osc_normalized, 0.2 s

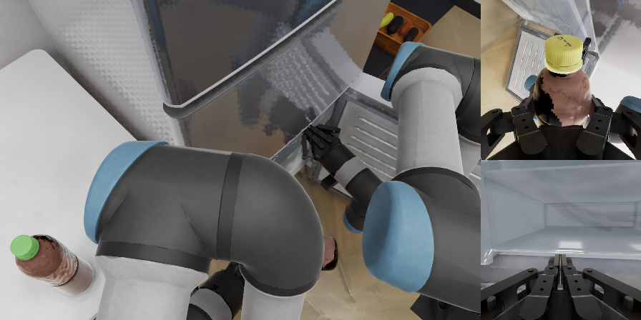R 475 -458 -148, 99 -14 -5, 14 99 0, 1. L 305 -116 -29, 11 -88 -45, 43 -37 82, 61. Camera 187 59 757, 33 -33 -89, -71 -71 0

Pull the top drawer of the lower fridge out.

[-0.036, -0.001, 0.000, -0.002, -0.001, -0.004, 1.00, 0.000, 0.000, 0.000, 0.000, 0.000, 0.000, 0.49]
